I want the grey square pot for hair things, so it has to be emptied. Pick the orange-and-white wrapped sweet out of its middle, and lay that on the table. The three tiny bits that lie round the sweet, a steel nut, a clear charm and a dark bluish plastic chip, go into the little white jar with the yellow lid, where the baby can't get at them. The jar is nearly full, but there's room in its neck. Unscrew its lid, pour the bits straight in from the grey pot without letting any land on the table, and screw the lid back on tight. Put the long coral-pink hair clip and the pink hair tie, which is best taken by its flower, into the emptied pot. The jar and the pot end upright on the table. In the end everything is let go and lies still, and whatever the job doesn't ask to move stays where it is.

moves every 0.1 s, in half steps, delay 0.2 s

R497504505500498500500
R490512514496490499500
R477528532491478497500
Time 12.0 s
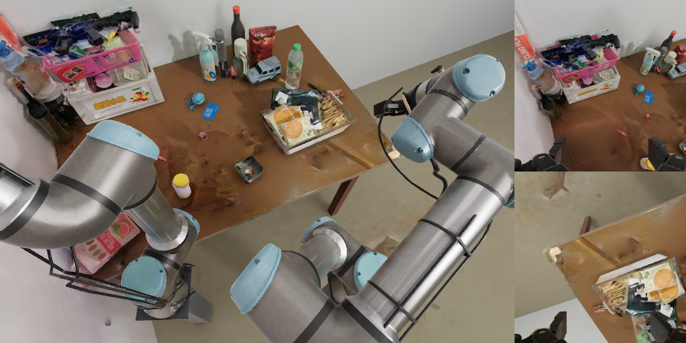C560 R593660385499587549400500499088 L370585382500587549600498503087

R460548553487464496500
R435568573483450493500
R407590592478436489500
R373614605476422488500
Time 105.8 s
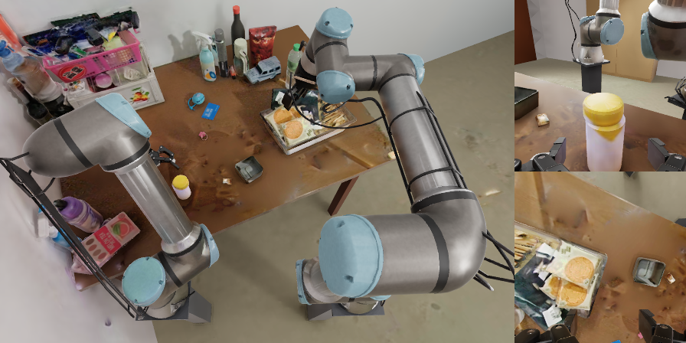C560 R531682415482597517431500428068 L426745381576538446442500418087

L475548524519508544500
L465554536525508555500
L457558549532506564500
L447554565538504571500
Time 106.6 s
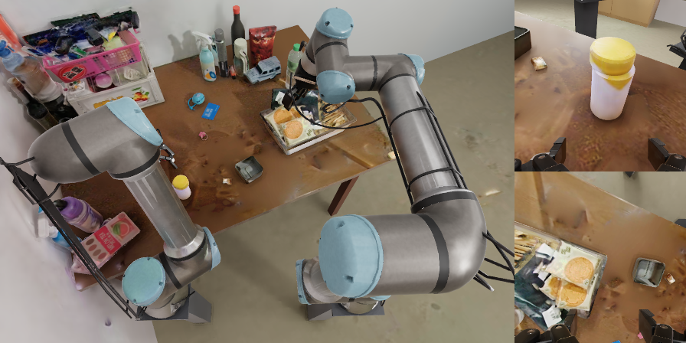C560 R531682415482597517431500428068 L419756389551573454440492420087

L437478611554486570500
L442462608553484565500
L449450599551484557500
L459446587546484547500
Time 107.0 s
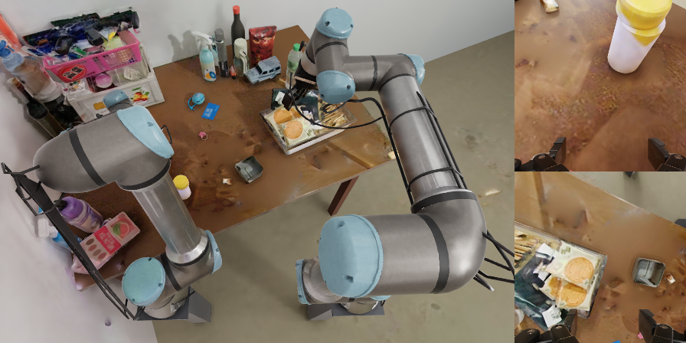C560 R531682415482597517431500428068 L411757402525593473445491417087

L469448572540486538500
L478458552531488528500
L487470532519492517500
L493482519512496510500
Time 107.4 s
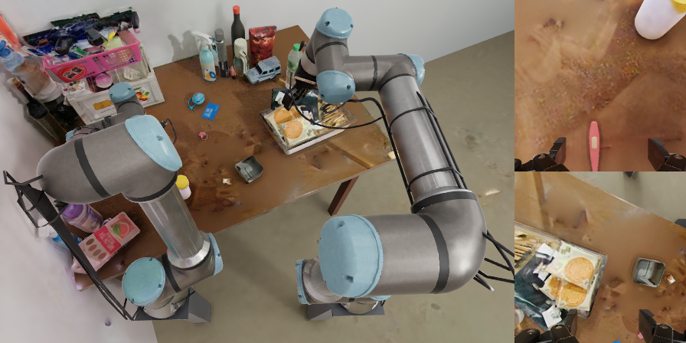C560 R531682415482597517431500428068 L405752413506600493452497412087

L495490509507498505500
L499494504
L498496502
L498496500
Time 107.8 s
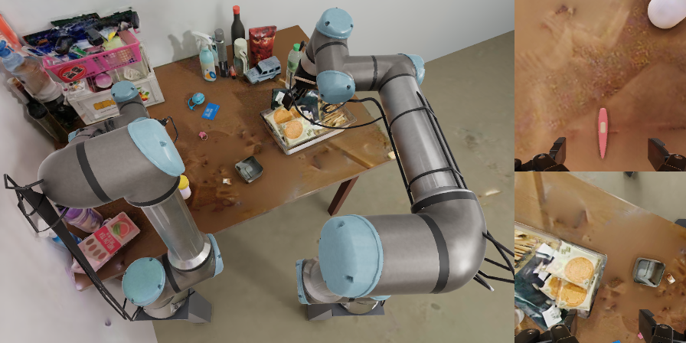C560 R531682415482597517431500428068 L404749416501600499455500411087

hold
hold
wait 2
L500506502500500500460
L500516502500500500460
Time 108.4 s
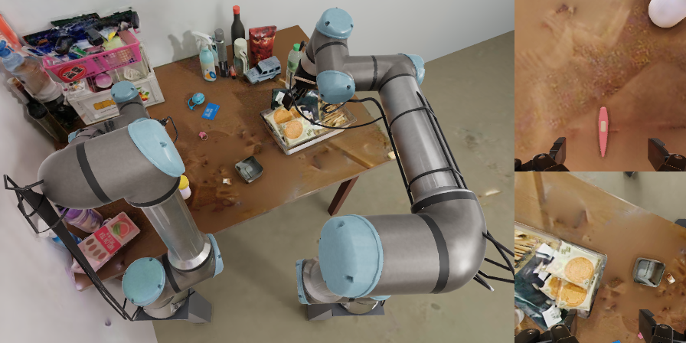C560 R531682415482597517431500428068 L404749416500600500455500411087

L502526502500500500460
L502534502
L502530502498500500460
L502530502498500500474
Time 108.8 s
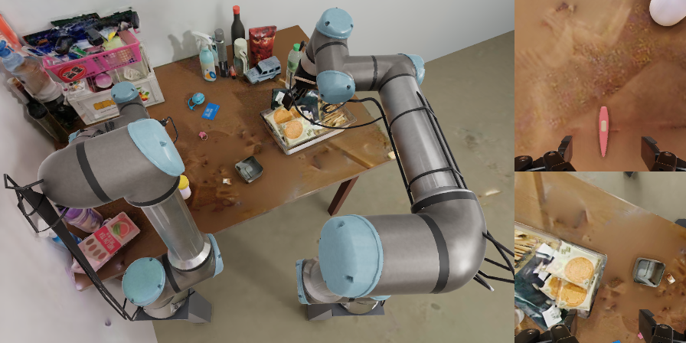C560 R531682415482597517431500428068 L404750416500600500455500411075

L502528502498500500488
L502528500500500500489
L502526500
L502526500
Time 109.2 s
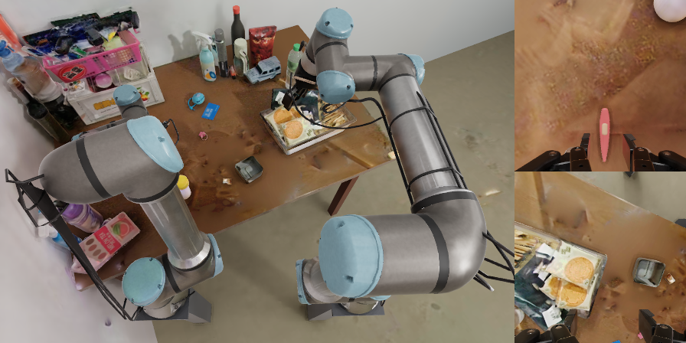C560 R531682415482597517431500428068 L404754416500600500455500411037

L502524500
L502522500
L502522500
L502520500
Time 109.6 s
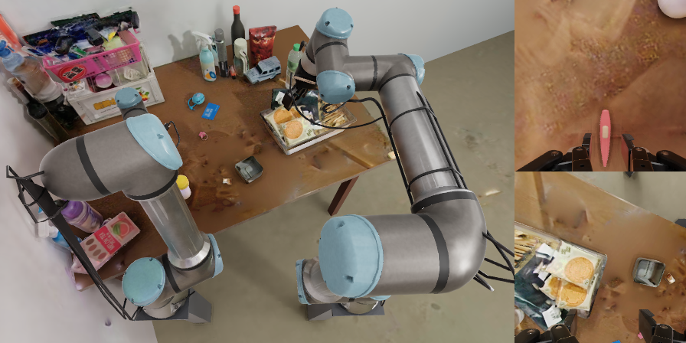C560 R531682415482597517431500428068 L404756416500600500455500411035

L502518500
L502516500
L502516500
L502514500
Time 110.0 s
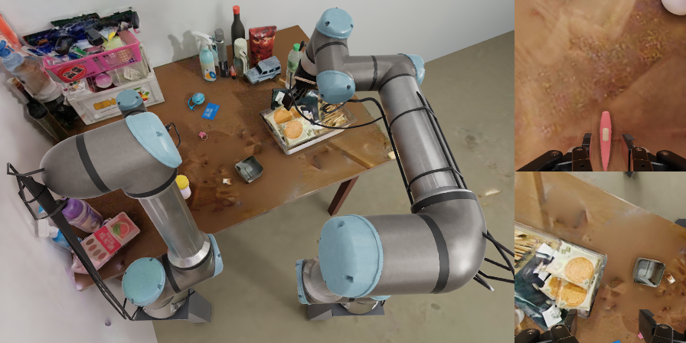C560 R531682415482597517431500428068 L404758416500600500455500411035

L502512500
L502512500
L502512500
L502512500
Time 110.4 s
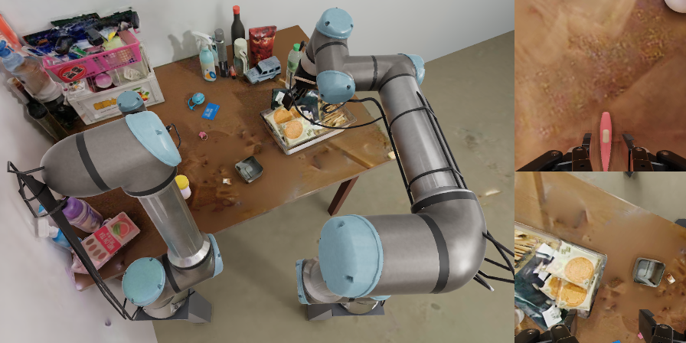C560 R531682415482597517431500428068 L404760416500600501455500411035

L502512500
L502512500
L502512500
L502512500
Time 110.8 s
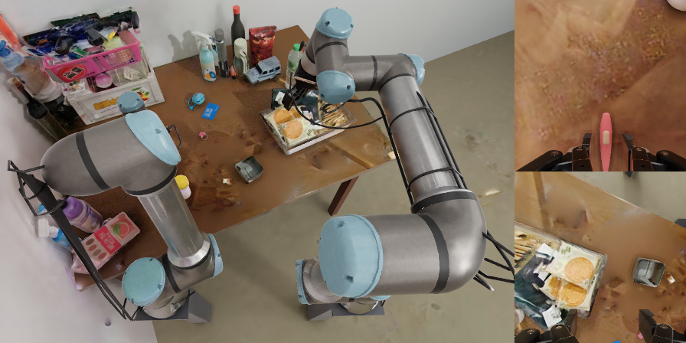C560 R531682415482597517431500428068 L404761416500600501455500411035

L502512500
L502512500
L502510500
L502508500
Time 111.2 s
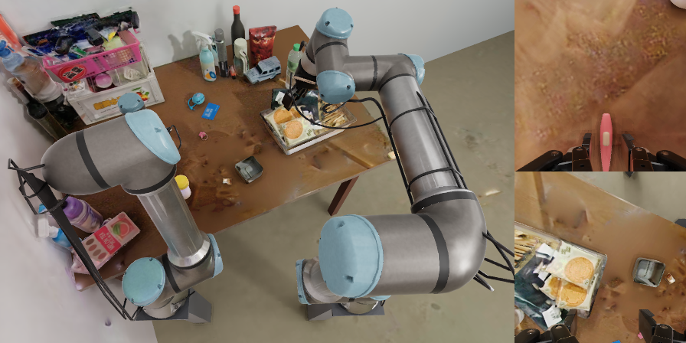C560 R531682415482597517431500428068 L404762416500600501455500411035

L502506500
L502504500
hold
hold
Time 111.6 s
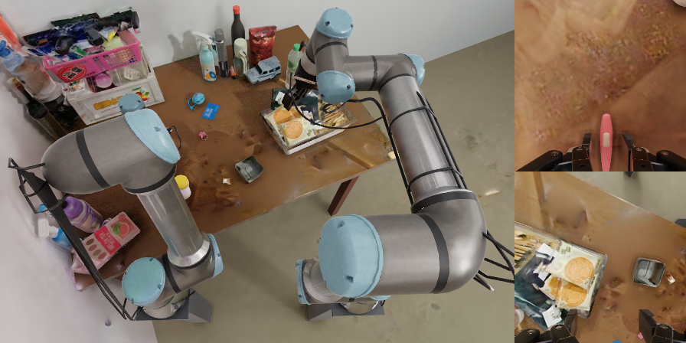C560 R531682415482597517431500428068 L404762416500600500455500411035

hold
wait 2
L500500500500500500464
L500500500500500500464
L500500500500500500464
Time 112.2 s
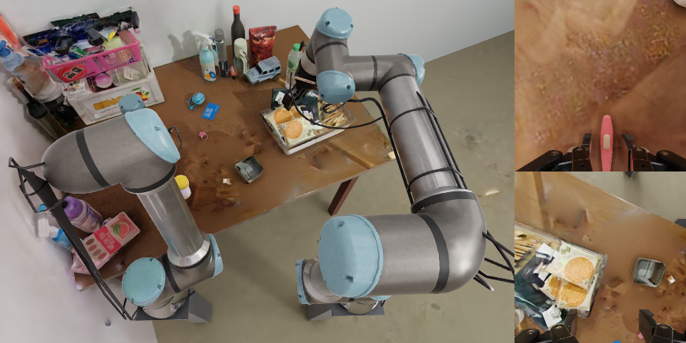C560 R531682415482597517431500428068 L404763416500600500455500411035

hold
L500500500500502500475
L500500500500502500487
L500490500500502500487
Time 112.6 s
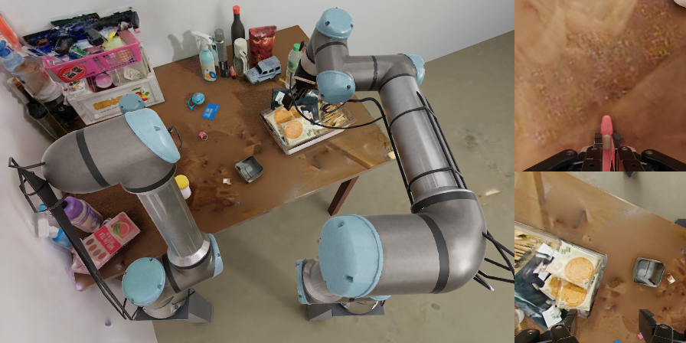C560 R531682415482597517431500428068 L404763416500600500455500411012

L500480500500500500487
L500470500
L498460502
L498456502
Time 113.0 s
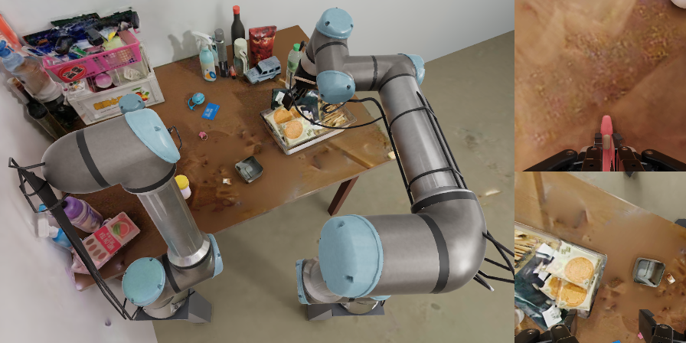C560 R531682415482597517431500428068 L404762416500600500454500411012

L498454502
L498464502
L498474502
L498484502
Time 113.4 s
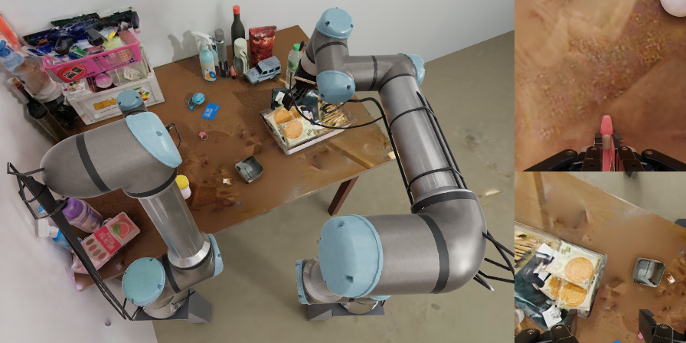C560 R531682415482597517431500428068 L404758416500600500455500411012

L498490502
L498494502
hold
hold
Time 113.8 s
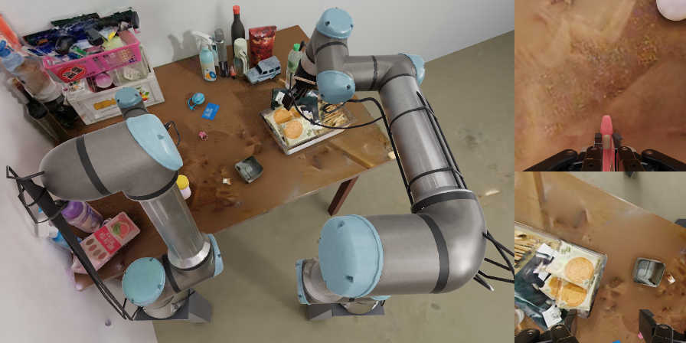C560 R531682415482597517431500428068 L404756416500600500455500411012

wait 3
L514500502500506500490
L556496505500522500490
L619490510498548500490
L692482510498576500490
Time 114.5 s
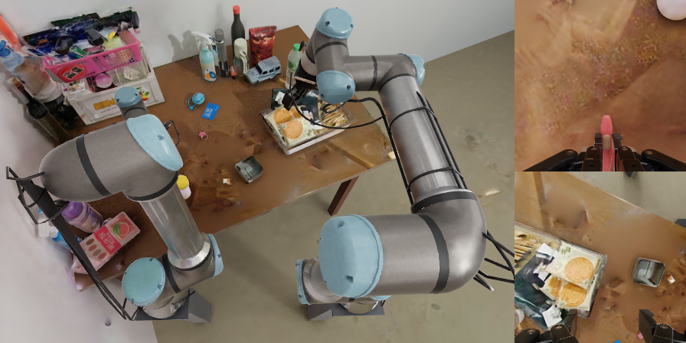C560 R531682415482597517431500428068 L404755417500600500455500411012

L759474500498602500490
L716476496500586500490
L751472476500600500490
L776468452500610500490
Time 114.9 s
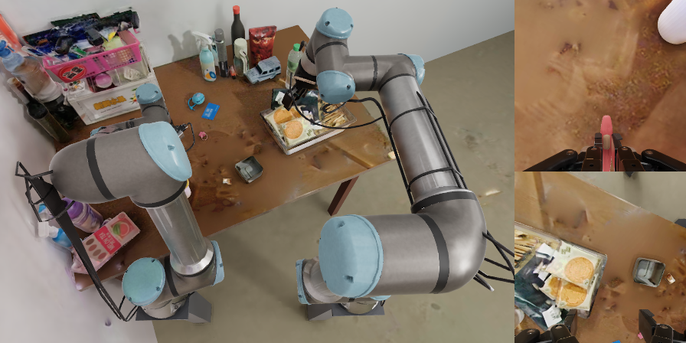C560 R531682415482597517431500428068 L424753418500600500432500427012

L726474454500590500490
L748472432500600500490
L749470412500604500490
L697476424500582500490
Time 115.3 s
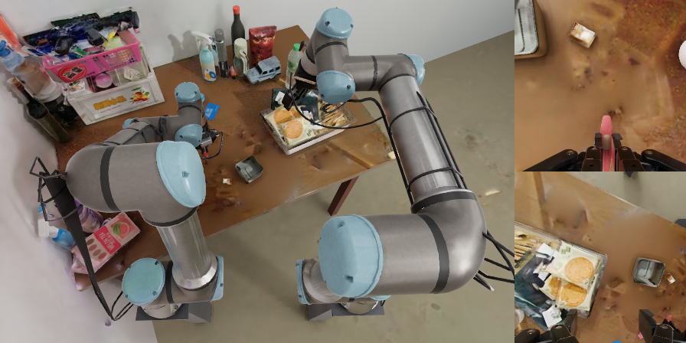C560 R531682415482597517431500428068 L451750415500600500410500456012

L692476411500584500490
L668480411500576500490
L637482422500562500490
L596488442500544500490
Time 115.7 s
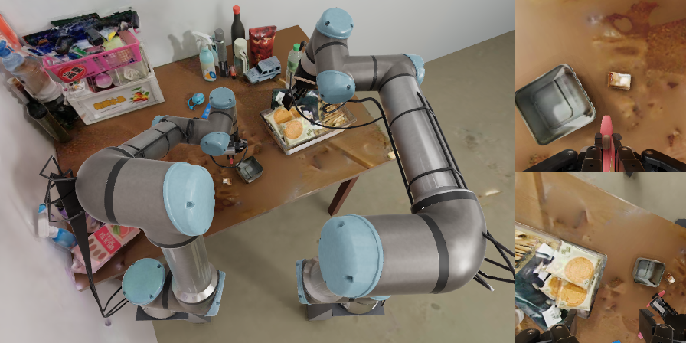C560 R531682415482597517431500428068 L480747405500600500400500497012

L559492464500528500490
L531496481500514500490
L515498490500508500490
L507498495
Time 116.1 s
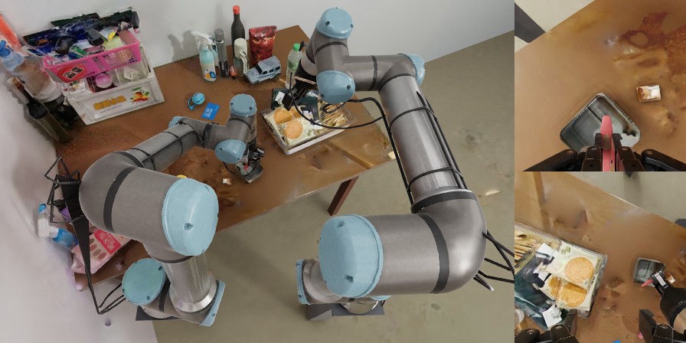C560 R531682415482597517431500428068 L493746398500600500402500518012

L503498495
hold
hold
hold
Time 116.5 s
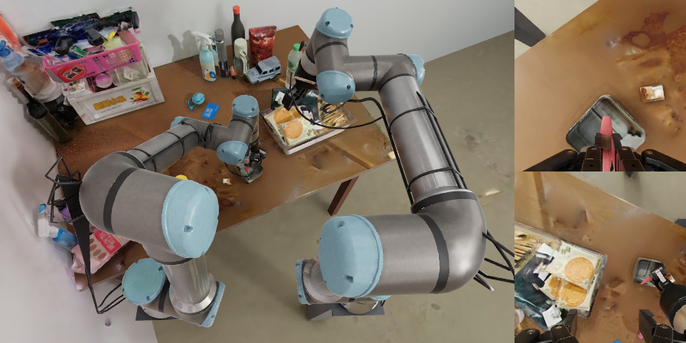C560 R531682415482597517431500428068 L495745397500600500402500520012

hold
L502512498
L502522498
L500534498
L500542500
L500546500
L500546500
L500548500
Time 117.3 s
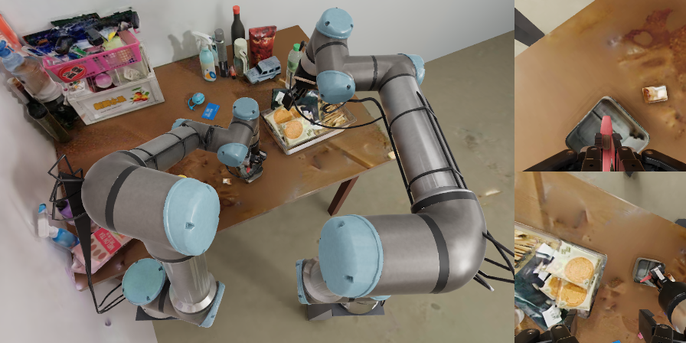C560 R531682415482597517431500428068 L495748397500600500402500521012

L500548500
L500548500
L500548498
L500546498
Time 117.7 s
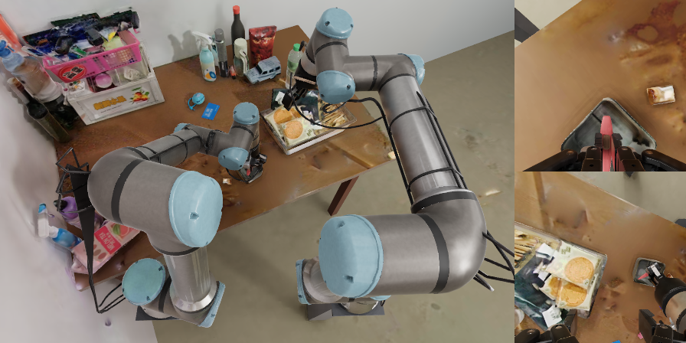C560 R531682415482597517431500428068 L495753397500600500402500521012

L500542498
L500536500
L500530500
L500522500
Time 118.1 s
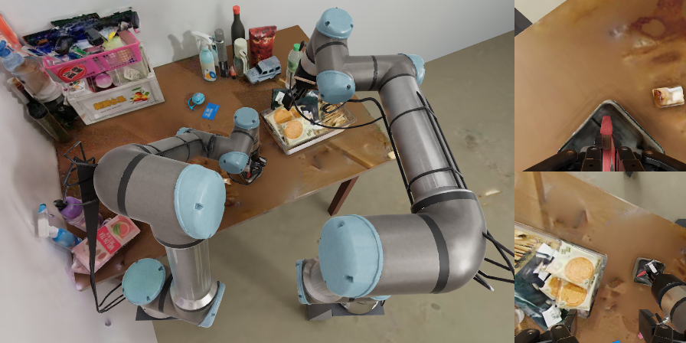C560 R531682415482597517431500428068 L495759397500600500402500521012

L500514500
L500508498500498500514
L498506498500498500511
L498504498500498500511
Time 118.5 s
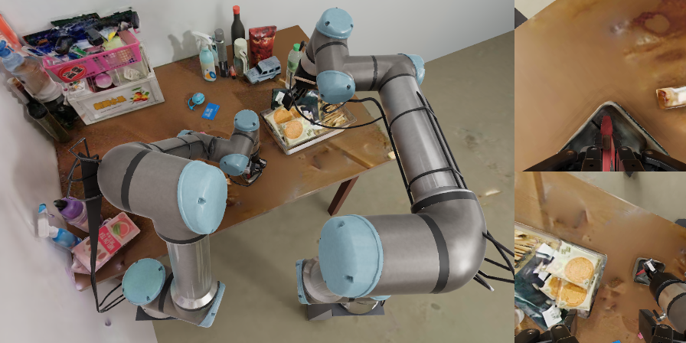C560 R531682415482597517431500428068 L495761397500600500402500521012

L498504500500498500511
L500492500500498500507
L500482500
L500470500
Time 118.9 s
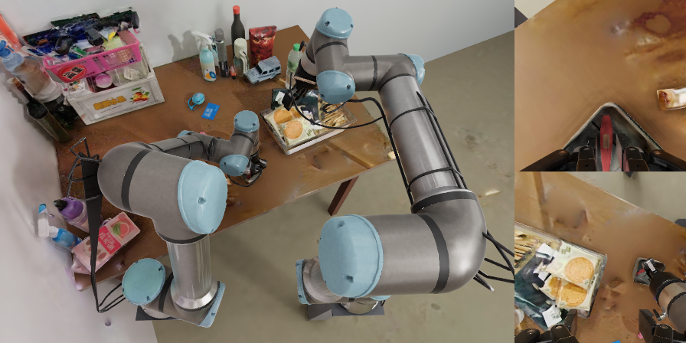C560 R531682415482597517431500428068 L495761397500600500402500520024

L500462502
L500458502
L500458502
L500456502500500500517
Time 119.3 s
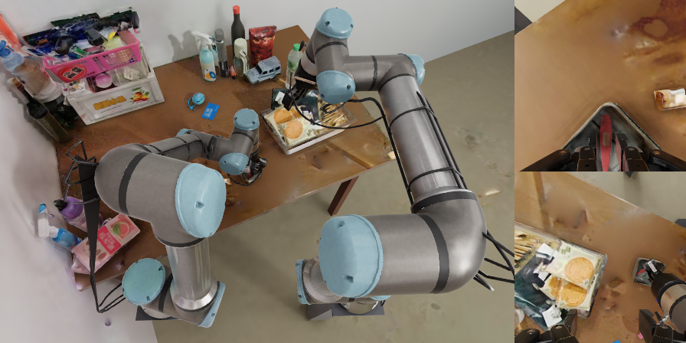C560 R531682415482597517431500428068 L495759396500600500402500520023

L500456502500500500517
L500456502500500500522
L500456502500500500522
L500466502500500500511
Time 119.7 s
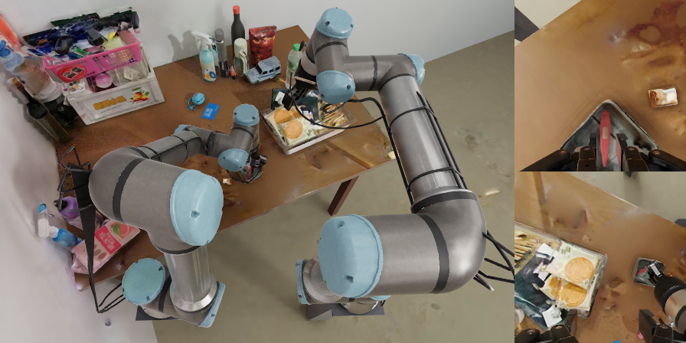C560 R531682415482597517431500428068 L495753396500600500402500520029

L500476502500500500505
L500486502
L500492502
L500496502
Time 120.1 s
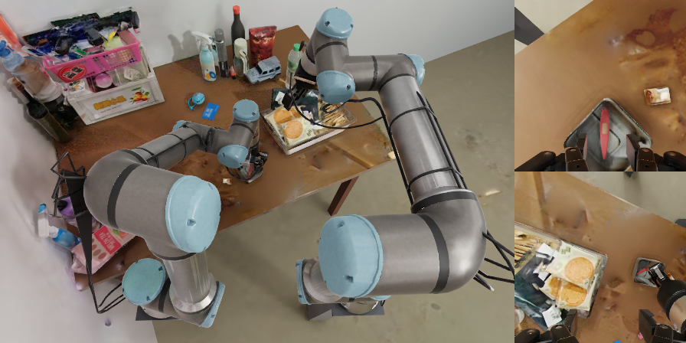C560 R531682415482597517431500428068 L495749396500600500402500520046

hold
hold
hold
hold
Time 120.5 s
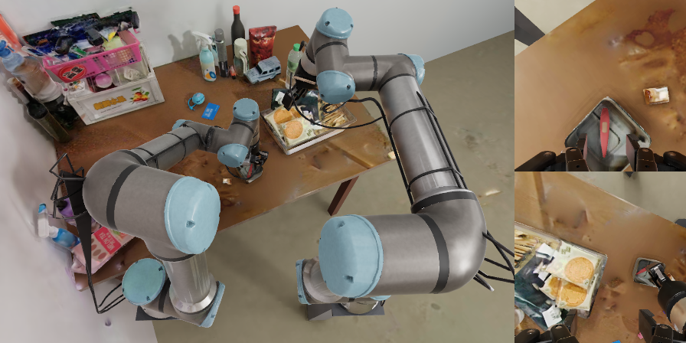C560 R531682415482597517431500428068 L495748397500600500402500520045

L484502525500490500500
L439504587500462500500
L370508666500424500500
L290516736500386500500
L313514702498400500500
L353512647498426500500
L319518650498418500500
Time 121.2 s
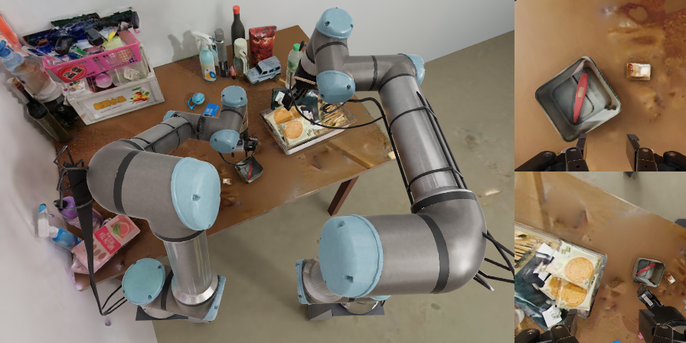C560 R531682415482597517431500428068 L483749413500600500400500494045

L291522650500412500500
L323518623500426500500
L338518603500434500500
L393514564500458500500
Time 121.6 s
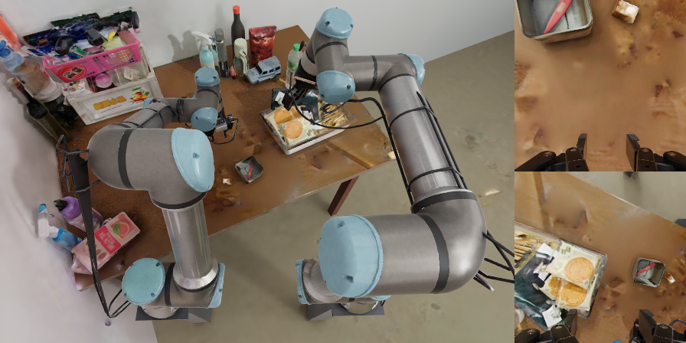C560 R531682415482597517431500428068 L461750433500600500409500459045

L433510537498474500500
L462508518498486500500
L481506509498492500500
L490504504
